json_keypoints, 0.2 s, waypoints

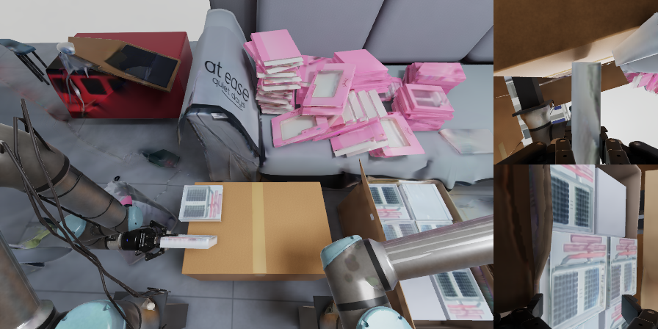R 279 -878 -43, -1 70 -72, -2 72 70, 87. L 237 241 -4, -1 -100 0, 96 -1 30, 30. Camera 67 -28 778, 53 2 -85, 2 -100 -1
{"right": {"points": [280.4, -961.5, 43.2, 279.5, -916.3, -80.1, 277.7, -839.7, -5.7]}, "left": {"points": [238.3, 360.9, -4.0, 261.0, 240.7, 3.6, 213.4, 241.1, -11.2]}}

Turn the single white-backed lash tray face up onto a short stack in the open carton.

{"right": {"points": [280.3, -961.5, 56.7, 279.5, -916.8, -66.9, 277.7, -839.6, 7.6]}, "left": {"points": [240.4, 360.9, 0.3, 248.2, 240.8, 4.1, 229.9, 241.1, -4.1]}}
